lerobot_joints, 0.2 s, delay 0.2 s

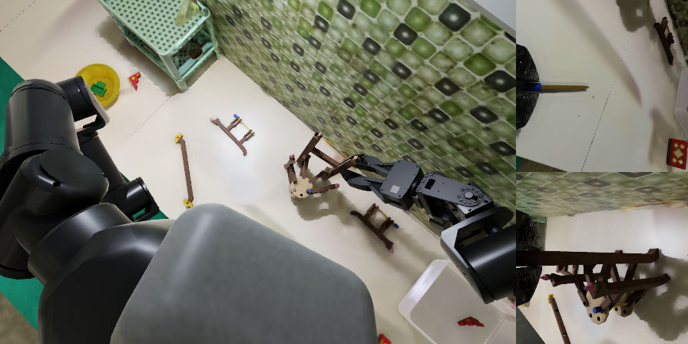R joints 59 -133 -41 -114 113 -3 -32, 380 -40 219, -10 70 -71, -99 -14 0, 16. L joints 153 120 51 -118 14 -13 47, 32 46 13, 44 -73 -53, -86 -52 0, 8. Camera 160 37 851, 11 10 -99, 67 -74 0
{"right_j1.pos": 59.4, "right_j2.pos": -132.8, "right_j3.pos": -40.5, "right_j4.pos": -113.7, "right_j5.pos": 112.7, "right_j6.pos": -3.4, "right_j7.pos": -31.5, "right_grip.pos": 17, "left_j1.pos": 152.7, "left_j2.pos": 120.0, "left_j3.pos": 51.2, "left_j4.pos": -117.8, "left_j5.pos": 14.5, "left_j6.pos": -13.5, "left_j7.pos": 47.0, "left_grip.pos": 9}

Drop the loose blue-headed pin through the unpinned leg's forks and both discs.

{"right_j1.pos": 59.4, "right_j2.pos": -132.8, "right_j3.pos": -40.5, "right_j4.pos": -113.7, "right_j5.pos": 112.7, "right_j6.pos": -3.4, "right_j7.pos": -31.5, "right_grip.pos": 0, "left_j1.pos": 147.8, "left_j2.pos": 107.8, "left_j3.pos": 48.4, "left_j4.pos": -125.7, "left_j5.pos": 18.3, "left_j6.pos": -20.0, "left_j7.pos": 35.3, "left_grip.pos": 0}
